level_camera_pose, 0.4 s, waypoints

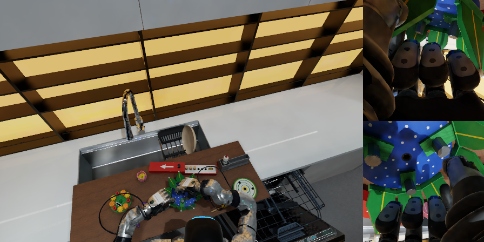R -1 896 276, -29 85 -43, 82 -1 -57, 24, tips 13 -88 144, 10 -123 142, 12 -90 92, 28 -90 92, 44 -95 87. L -53 914 244, 58 81 -2, 63 -43 65, 4, tips -4 104 130, -7 119 129, 0 97 84, 14 99 85, 28 102 82. Camera 1038, -1 78 63, 100 1 0
R500724319471585457582499443024t500500500i500500500m500500500r500500500l500500500 L487729311558581498563457565004t500500500i500500500m500500500r500500500l500500500

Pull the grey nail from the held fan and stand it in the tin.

R499735316473586457583498445028 L487729311558581498563457565000t500499500
